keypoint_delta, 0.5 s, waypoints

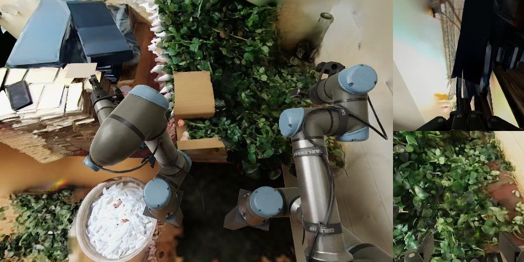R 432 661 502, 11 87 48, 97 2 -25, 87. L -472 723 672, -44 0 90, -1 100 -1, 1. Camera 1098, 0 88 48, 100 0 0

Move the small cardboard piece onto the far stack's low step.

R500500500496500501504500499 L498502498506535502506466503
